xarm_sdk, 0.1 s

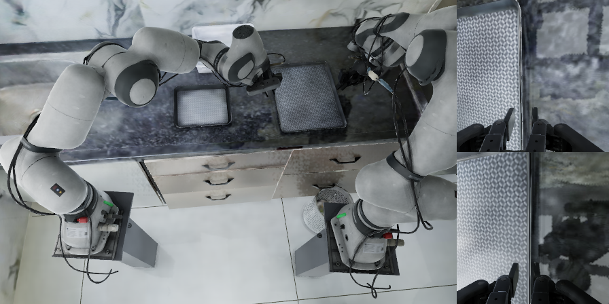R 575 -462 44, -7 39 -92, 15 -91 -40, 22. L 514 -161 63, 3 -37 -93, -14 92 -37, 26. Camera -280 -11 1125, 44 1 -90, 5 -100 1
right.set_servo_cartesian([574.9, -462.1, 44.3, -156.6, 0.6, 9.5])
right.set_gripper_position(214)
left.set_servo_cartesian([513.9, -160.6, 63.0, -158.5, -1.4, -171.8])
left.set_gripper_position(250)

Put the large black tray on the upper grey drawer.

right.set_servo_cartesian([576.1, -480.8, 86.9, -157.4, 0.5, 9.0])
right.set_gripper_position(213)
left.set_servo_cartesian([523.2, -172.9, 45.4, -156.9, 0.0, -170.9])
left.set_gripper_position(251)
